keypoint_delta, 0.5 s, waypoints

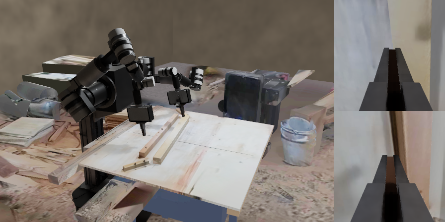R -130 731 1625, 16 99 -7, 89 -17 -43, 0. L 106 717 1893, 22 97 -10, -88 24 41, 0. Camera 809, 0 34 94, 100 0 0

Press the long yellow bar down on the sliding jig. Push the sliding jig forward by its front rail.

R500507504499501499499501499 L497506497501501499501501499
